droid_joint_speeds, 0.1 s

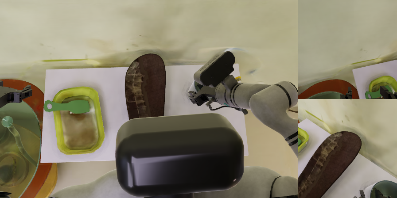R joints 3 113 -112 -96 -149 -62 163, 317 -133 111, 37 33 -87, 62 -79 -4, 28. L joints 1 -119 57 117 142 97 -149, 325 324 234, 54 -15 -83, -25 -97 1, 64. Camera 5 27 1127, 28 -2 -96, -9 -100 0

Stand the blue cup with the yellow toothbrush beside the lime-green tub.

[0.13, -0.11, -0.24, 0.36, 0.05, 0.44, 0.12, 0.77, 0.00, 0.00, 0.00, 0.00, 0.00, 0.00, 0.00, 0.00]
